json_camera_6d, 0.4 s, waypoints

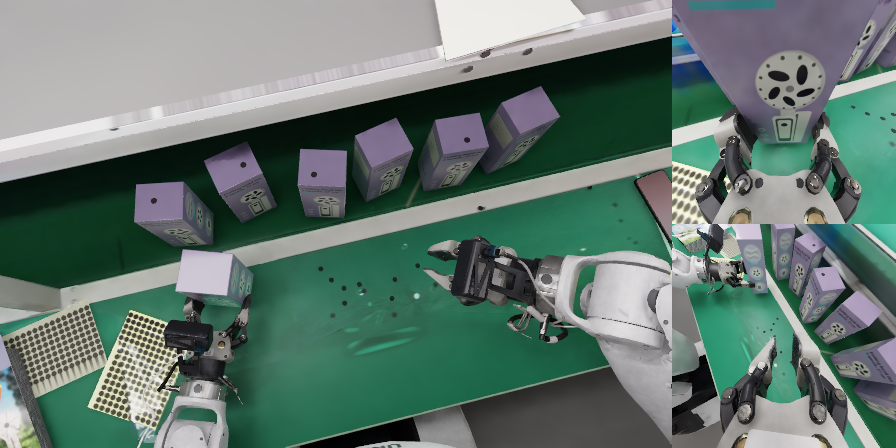R 139 56 680, -83 -13 54, 25 -96 16, 21. L -203 130 843, 9 -91 41, 100 9 -2, 81. Camera 921, 0 -25 -97
{"right": {"position": [0.139, 0.056, 0.680], "rotation": [-0.499, -0.266, -0.825, 0.252, -0.955, 0.156], "gripper": 0.021}, "left": {"position": [-0.203, 0.130, 0.843], "rotation": [0.019, -0.411, -0.912, 0.995, 0.094, -0.021], "gripper": 0.081}}

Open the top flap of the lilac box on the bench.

{"right": {"position": [0.089, 0.075, 0.685], "rotation": [-0.493, -0.229, -0.840, 0.201, -0.969, 0.146], "gripper": 0.014}, "left": {"position": [-0.161, 0.135, 0.842], "rotation": [0.026, -0.415, -0.909, 0.992, 0.125, -0.029], "gripper": 0.060}}
